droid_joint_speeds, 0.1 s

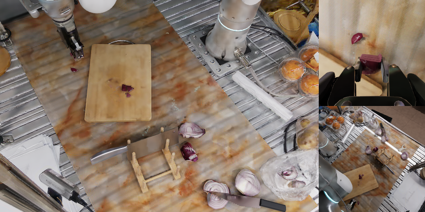R joints -10 -31 0 112 0 53 -20, 550 -202 46, 0 0 -100, 17 -99 0, 31. Camera 642 543 999, -25 -38 -89, -88 48 4

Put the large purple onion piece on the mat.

[-0.01, -0.01, 0.00, 0.00, 0.00, 0.01, 0.00, 1.00]
